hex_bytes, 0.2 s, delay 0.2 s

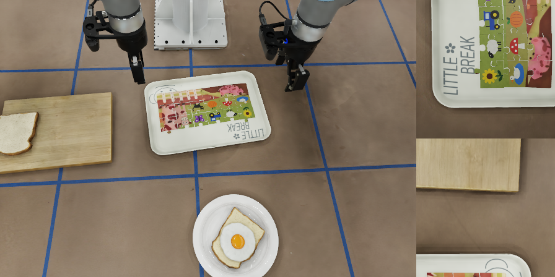R -156 664 505, -1 100 0, -19 0 98, 87. L 242 646 482, 0 100 0, -18 0 98, 87. Camera 828, 5 91 41, 100 -5 0

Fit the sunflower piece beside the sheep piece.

8077F87E980080080000C800800800800800800000
